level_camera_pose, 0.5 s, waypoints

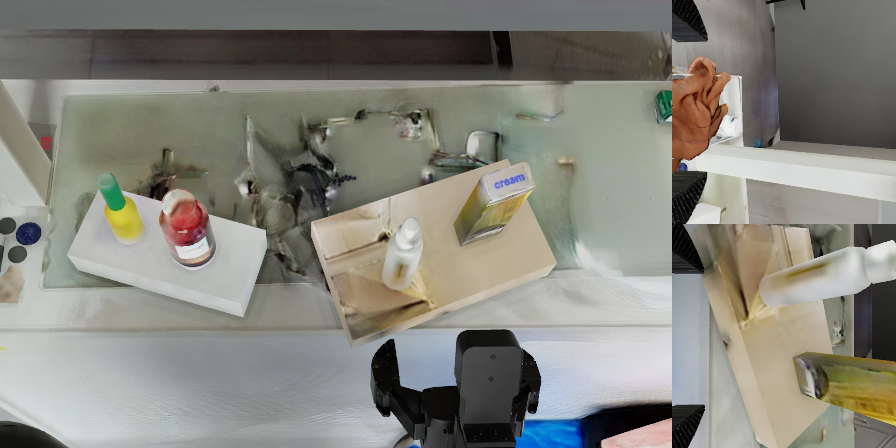R 137 841 234, -2 64 77, 100 0 3, 105. L -440 693 247, 13 27 95, 99 -1 -13, 105. Camera 857, 3 92 40, 100 -3 0
R534710309498564577600500503105 L390673312513527595599499487105

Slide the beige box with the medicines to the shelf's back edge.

R531711315497564577600500503105
